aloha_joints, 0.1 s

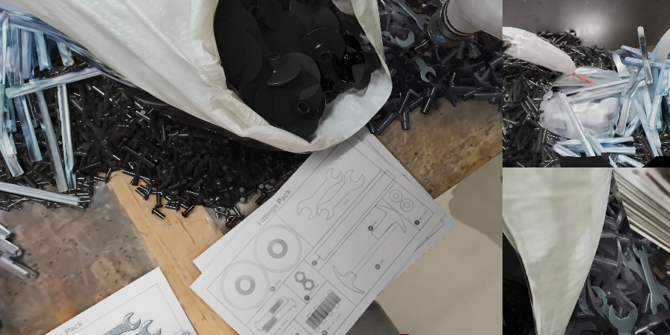R joints 27 94 -82 -52 -148 -71 173, 390 -461 60, 21 -14 -97, -6 -99 13, 27. L joints -22 -117 51 74 134 59 -128, 529 317 183, 80 -23 -56, -28 -96 0, 62. Camera 176 28 931, 23 -16 -96, -57 -82 0
[-0.380, -2.038, 0.886, 1.287, 2.341, 1.025, -2.237, 1.00, 0.469, 1.649, -1.430, -0.907, -2.580, -1.243, 3.011, 0.44]

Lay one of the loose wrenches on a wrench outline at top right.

[-0.380, -2.038, 0.886, 1.287, 2.341, 1.025, -2.237, 1.00, 0.477, 1.654, -1.431, -0.882, -2.583, -1.224, 3.003, 0.36]
